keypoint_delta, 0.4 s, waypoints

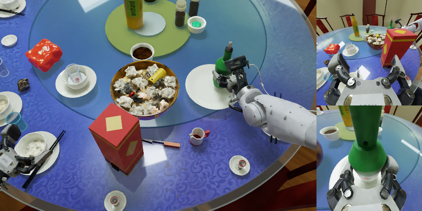R 254 765 634, -35 21 91, 93 -4 37, 78. L -333 628 286, 56 0 83, 83 0 -56, 125. Camera 900, 0 85 52, 100 0 0

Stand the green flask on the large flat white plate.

R494511516546488523474495487 L500501500504498497497500502
